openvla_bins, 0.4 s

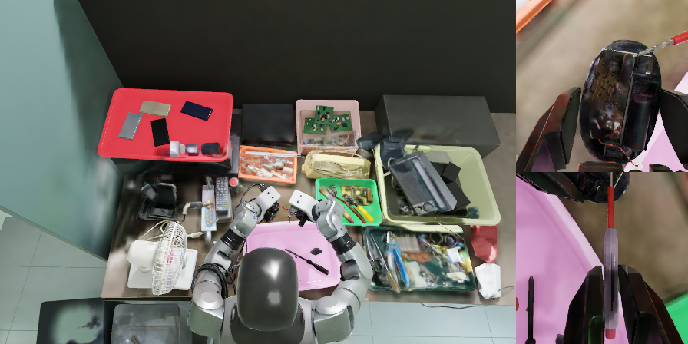R 132 137 1094, -45 17 88, 49 -78 40, 10. L 32 126 1141, 41 4 91, 63 71 -31, 57. Camera 1148, 2 -43 -90

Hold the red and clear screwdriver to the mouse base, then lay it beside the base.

124 126 131 128 129 128 0 128 128 129 128 127 128 51
